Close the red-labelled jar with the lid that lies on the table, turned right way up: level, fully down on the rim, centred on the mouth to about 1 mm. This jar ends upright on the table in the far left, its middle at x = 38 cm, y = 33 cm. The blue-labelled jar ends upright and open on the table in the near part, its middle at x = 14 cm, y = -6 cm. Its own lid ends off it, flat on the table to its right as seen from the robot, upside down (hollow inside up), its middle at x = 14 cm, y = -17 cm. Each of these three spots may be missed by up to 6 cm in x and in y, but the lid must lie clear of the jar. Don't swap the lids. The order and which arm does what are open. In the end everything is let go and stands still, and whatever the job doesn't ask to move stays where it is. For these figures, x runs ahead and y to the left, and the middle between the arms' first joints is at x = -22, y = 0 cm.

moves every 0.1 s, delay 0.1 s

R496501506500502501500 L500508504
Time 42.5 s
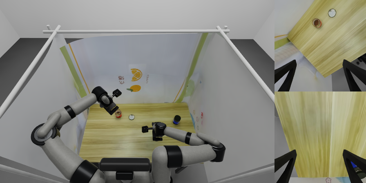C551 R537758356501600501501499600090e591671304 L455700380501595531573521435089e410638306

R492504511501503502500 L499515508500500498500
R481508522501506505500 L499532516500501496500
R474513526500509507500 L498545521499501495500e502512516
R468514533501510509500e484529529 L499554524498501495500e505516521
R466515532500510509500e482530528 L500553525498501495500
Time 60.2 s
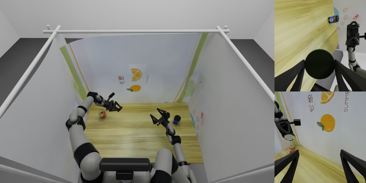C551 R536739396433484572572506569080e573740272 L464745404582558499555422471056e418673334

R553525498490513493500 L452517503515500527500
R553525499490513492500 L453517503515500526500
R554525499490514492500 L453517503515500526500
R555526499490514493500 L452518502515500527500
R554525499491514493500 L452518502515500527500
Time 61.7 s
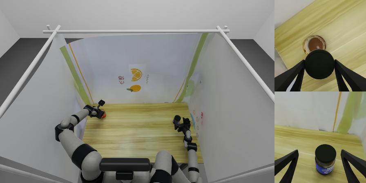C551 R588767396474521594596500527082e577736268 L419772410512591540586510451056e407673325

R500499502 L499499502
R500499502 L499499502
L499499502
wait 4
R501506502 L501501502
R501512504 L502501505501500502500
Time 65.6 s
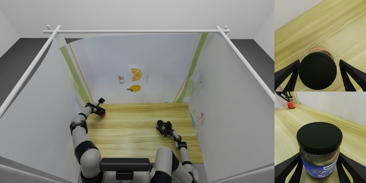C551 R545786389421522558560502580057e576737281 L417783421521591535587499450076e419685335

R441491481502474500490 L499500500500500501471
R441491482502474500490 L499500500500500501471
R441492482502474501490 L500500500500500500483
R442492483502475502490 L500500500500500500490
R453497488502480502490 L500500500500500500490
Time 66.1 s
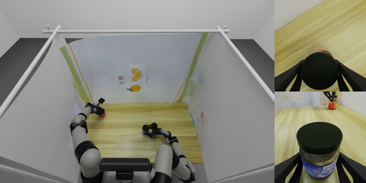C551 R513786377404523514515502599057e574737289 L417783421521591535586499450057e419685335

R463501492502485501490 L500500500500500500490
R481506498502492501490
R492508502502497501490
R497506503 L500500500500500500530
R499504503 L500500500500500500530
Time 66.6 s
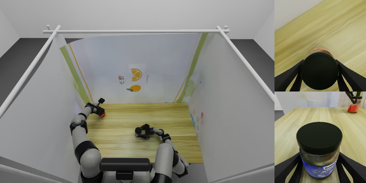C551 R500789374402521496496500600057e567739297 L417783421521591535586499450061e419685335

R501503501 L500500500500500500522
R502503500
R502503500
R502503500
R502503500
R502503500
R502502500
R502503500
R502502500 L500497500
R502502500 L499494500
R502502500 L499487500
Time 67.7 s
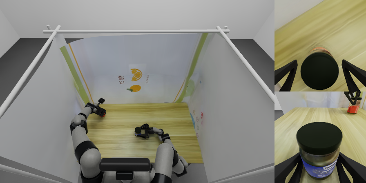C551 R500789374402521496495499600057e566740298 L418783421521591535586499450085e419685335

R502502500 L498481500
R501502500 L496472502
R501502500 L497469502
R501502500 L505470497501504500500
R502502500 L514471493501509499500
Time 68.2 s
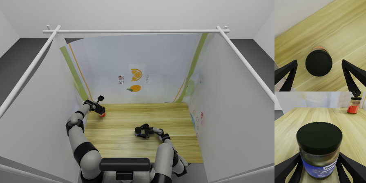C551 R500789374402521496496499600057e566740298 L418772421522591534586499448085e416678333

R502502500 L528481485500518498500
R501502500 L539487480501525497500
R501502500 L546494475501530497500
R501502499 L548497474501531496500
R501502499 L546498473500531497496
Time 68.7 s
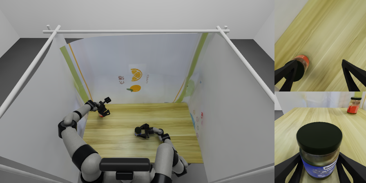C551 R500789374402521496496499600057e566740298 L436765411538590523559496419086e412670328

R501502499 L548497474500531497500
R501502499 L550495475501531496500
R501502499 L551497474501531496500
R501502499 L552499473500532496500
L553498473500532497500
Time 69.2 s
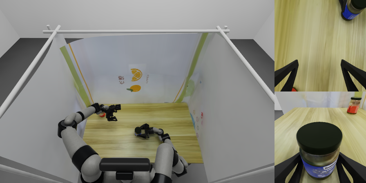C551 R500789374402521496496499600057e566740298 L459764397550587500507496400082e413669328

L552498473501532497500
R501502499 L553498472501532496500
R501502500 L552499472500531496495
L552500472500531497495
R501502499 L548505476500526497500
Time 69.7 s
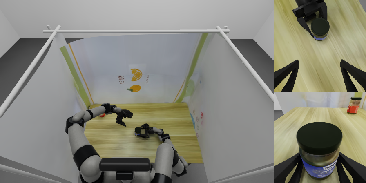C551 R500789375402521496496499600057e566740298 L484763383547584473453498412078e420671333

R501502499 L542510479500521497500
R501502499 L532519483499512499500
R501502499 L526524486499505499500
R501502499 L517520491
R501502499 L511515495
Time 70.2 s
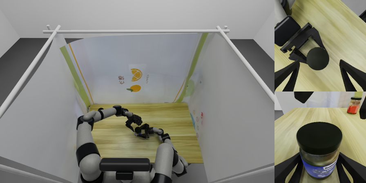C551 R500789375402521496495499600057e566740298 L502770373541582461431500427076e430678339

R501502499 L504508499
R501502499 L501504500
R501502499 L499503500
R501502499 L499502500
R501502499
R501502499
R501502499
R501502499
R501502499 L500503499
R501502499 L500505500
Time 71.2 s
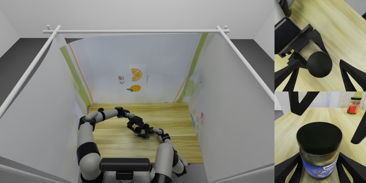C551 R500789375402521496495499600057e566740298 L504772373541583461432500427076e431681339

R501502499 L500509500
R501502499 L500511500
R501501499 L501508499
R501502499 L502505500
R501502499 L501501501
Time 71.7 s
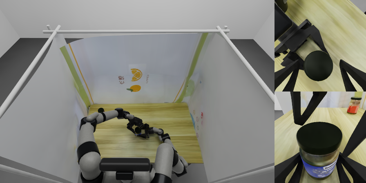C551 R500789375402521496495499600057e566740298 L503777373541583461432499427076e432683339

R501502499
R501502499 L501498501501500500470
R501502499 L501498501501500500470
R501502499 L500499501500500500483
R501502499 L500500499500501500492
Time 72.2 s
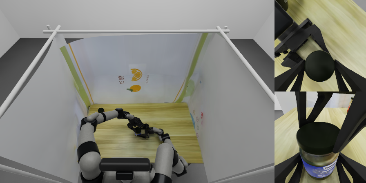C551 R500789374402521496495499600057e566740297 L503778373541583462432500426055e432684339

R501502499 L500499500500500500492
R501502499 L501499500500500500492
R501501500500503500490 L500500500500497500490
R501502500500506500490 L501500500500493500490
R501502500499512500490 L501500499500485500490
R500501499499516500490 L501499499499480499490
R501501498499519500490 L500499499499477499490
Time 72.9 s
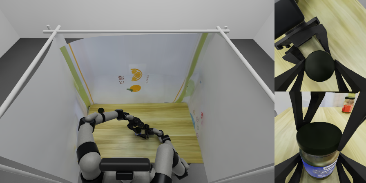C551 R500789375403521507507499600057e567740293 L504777374546583469443500418055e430682338

R501501498499520501490 L501499499499476500490
R500501498499520501490 L500500498499476500490
R499501498499519501490 L499500498499476500490
R499501497499519500490 L500500498499475499490
R500501497499519500490 L500500498499475499490
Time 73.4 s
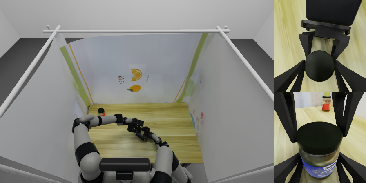C551 R500789376411521540540499591057e569742280 L504777374555583491483501401055e423680336

R501501498499518501490 L500499499499476499490
R500500498499518501490 L500500498499478500490
R500500499499514501490 L499501499499484500490
R499501498499509501490 L499502498499489500490
R499501498500504501490 L499498500499494500490
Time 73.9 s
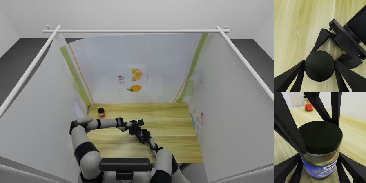C551 R501789376425521563564499577057e567744270 L504777374555583511518501402055e420682334

R499501498 L499495499499497500490
R498501498499501501527 L499485500498498499490
R499501498499501501527 L499477500498499498490
R503497496499500501520 L501470505493498493490
R507493494 L502467511489496488490
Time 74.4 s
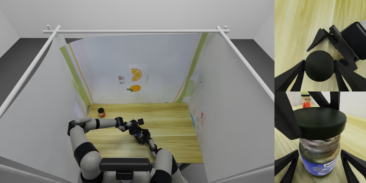C551 R501790375427522565566499575082e567743268 L505772373557582509522496403055e418680333

R517487488501500501500 L503471514484494483490
R524484484502499502500 L503477515479493479490
R525472492505496504500 L502480518478492477490
R523462502507493505500 L502483514477492477490
R520447516512491506496 L504482514477492477490
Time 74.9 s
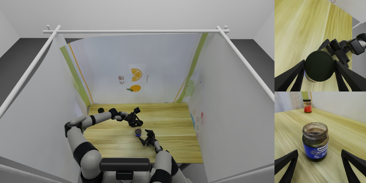C551 R511783371425517564564498577083e574738265 L508757380580559492523457412055e415681332

R519442524515490507500 L505480515477492477490
R519438529516489508495 L507480514477493477490
R521439531515490508500 L508480513477494476490
R520437530515490508500 L508479515477494476490
R520437530516490508500 L507480515477493476490
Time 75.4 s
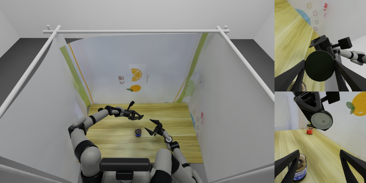C551 R522756382414494550551485585077e580734274 L510745389597519487508420441055e417691333

R511443528514491507500 L508479515477493476490
R502449526512493506500 L507479515477494476490
R487462520508496504500 L506479515479494477490
R475475516504498503500 L507480514480494478490
R476486510 L505486511484495484490
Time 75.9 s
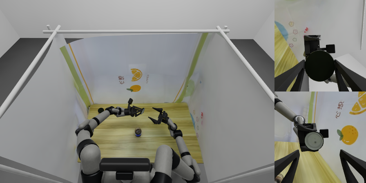C551 R524735394410480538543473586077e579733288 L513734396597477499477406476055e423700335

R482489506 L503491508489497489490
R491491504 L501495505495498494490
R494492502 L500497503498499497490
R497494500
R497494500 L500498502
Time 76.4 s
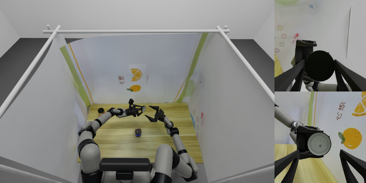C551 R519733396410479538542474587077e577734291 L514731399594465506466407487055e425704335

R498494500 L499498502
R498494500 L499499502
R498496500
R499497500
hold
hold
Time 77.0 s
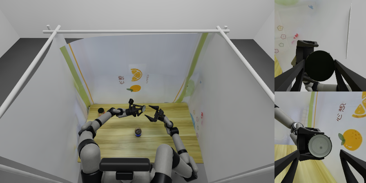C551 R519732396410479537542473587077e577734291 L514731399593465507466407488055e426704335

hold
R498499501
R495499502
R491498504
R488499505
R487498506
R487498506
R490499504
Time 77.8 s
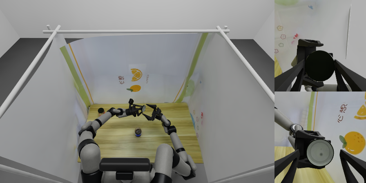C551 R513731398410478537542473587077e575735293 L514731399593464507465407488055e426704335

R493500503
R497502502
R499502501
R501502501500500499472
R501502501500500499472
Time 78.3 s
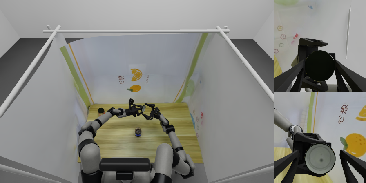C551 R511730399410478537542473587071e574735295 L514731399593464507465407488055e426704335

R501502501500500499486
R501503500500500499495
R501503500500500499495
R501502500500500499495
R501502500500500499505 L499499500500500500524
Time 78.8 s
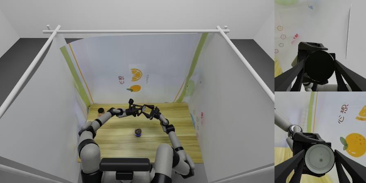C551 R511730399410478537542473587056e574735295 L514731399593464507465407488055e426704335

R502501499 L498500501500500501524
R508498495 L491502505500500501517
R514496491500500500500 L484505508
R520505486496500494500 L472510515
R521515481493499488500 L466511519
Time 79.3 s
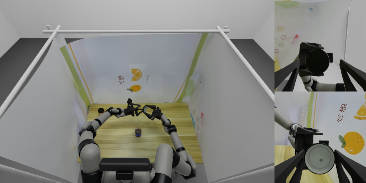C551 R515731398409482538542472586056e577732293 L509733402593464508465407489077e427704336

R519529480489499481500 L472507517
R515539480486499476500 L483504511
R513545478485499473500 L495502504
R514545478486499472500
R513545478485499472500 L503500500
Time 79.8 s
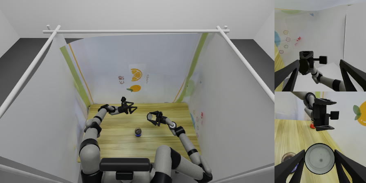C551 R523747389410525536531478592055e591718287 L497736408593464509465407488077e434701340

R513545478485498472500 L502501500e496507497
R514543479486498472500 Le495508497
R513540480486498473500 L501501499
R512537483487498474500 L499507497
R510535484488498476500 L498503500
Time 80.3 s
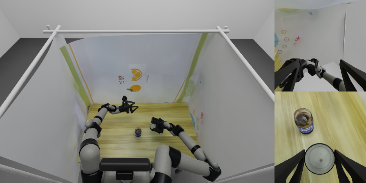C551 R532772378436574521523492597055e596706290 L499734408593464507465407488077e434702340

R503533489492499483500
R499532493495499489500 L501498501
R498530497497499496500 L501497501
R497526499 Le497506497
R495517501 Le496507497
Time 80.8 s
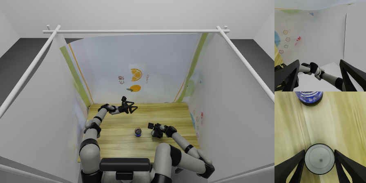C551 R536791373456589510521500598055e592712293 L498735409593464507465407488077e433703340

R493512498 L499502499
R494506498 L498504499
R495503498
R495501497
R495501497
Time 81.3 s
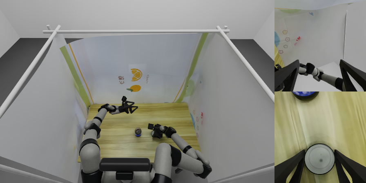C551 R536795374455589510521499598055e590715293 L499735409593464507465407488077e432704339

R495499497500500501521
R496498497500500501521 L500498501
R498489496499499501513
R501479496
R505467497
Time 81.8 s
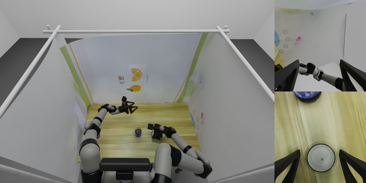C551 R535793373455589510520500598075e591713293 L499735408593464507465407488077e432705339

R508459498
R506466499e512464504 Le498506498
R505477499e508470505 Le498506497
R501489497
R498495497 L500502498
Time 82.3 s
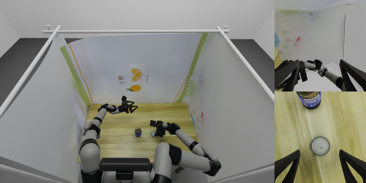C551 R539779373456589510520500598075e596701294 L498734409593464507465407487077e432706339

R494498497
R495498497
R495498497 L501498501
R495498497
R497499498
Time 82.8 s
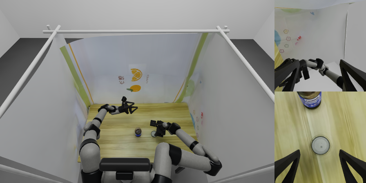C551 R538778373455589509520500598075e596699294 L498736408593465507466407488077e431706338

hold
hold
hold
hold
hold
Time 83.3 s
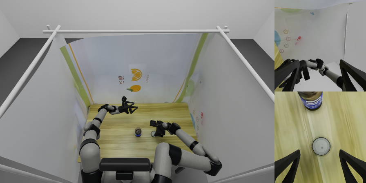C551 R538778373455589509520500598075e596699294 L498735408593465507466407488077e431706338

hold
hold
hold
hold
hold
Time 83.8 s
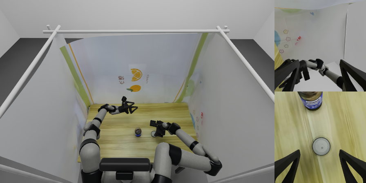C551 R538778373455589509520500598075e596699294 L498735408593465507466407488077e431706338

hold
hold
hold
hold
hold
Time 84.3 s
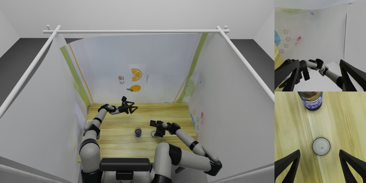C551 R538778373455589509520500598075e596699294 L498735408593465507466407488077e431706338

done
